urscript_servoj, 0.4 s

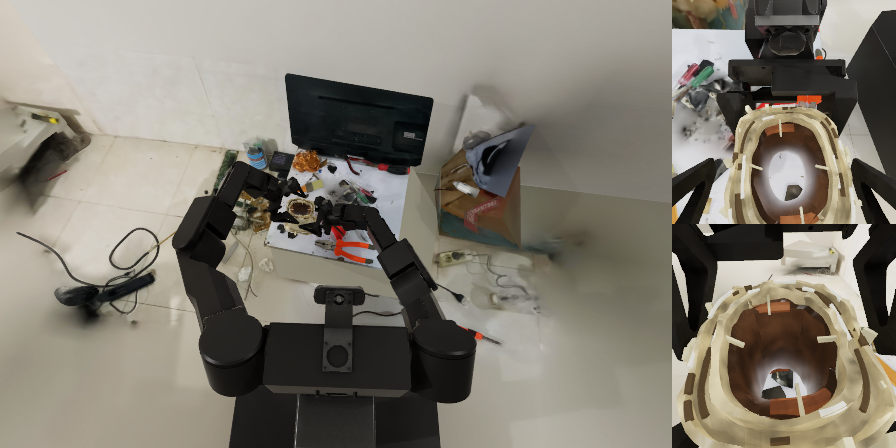R joints -43 1 36 -49 -20 55 13, 514 124 108, 14 94 -32, 99 -15 -1, 71. L joints 65 -28 -59 46 28 -85 -8, 519 139 156, -11 -74 -67, -99 15 0, 99. Camera -149 3 1249, 49 1 -87, 3 -100 1
servoj([-0.7527, 0.0161, 0.6358, -0.8576, -0.3476, 0.9595, 0.2200]) # right
rq_move(74) # right
servoj([1.1332, -0.4848, -1.0304, 0.8013, 0.4846, -1.4810, -0.1400]) # left
rq_move(3) # left

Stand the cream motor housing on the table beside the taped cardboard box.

servoj([-0.6385, 0.0979, 0.5330, -1.0785, -0.4343, 0.8437, 0.3920]) # right
rq_move(176) # right
servoj([1.1904, -0.6113, -1.1949, 0.8751, 0.7860, -1.3682, -0.2690]) # left
rq_move(0) # left
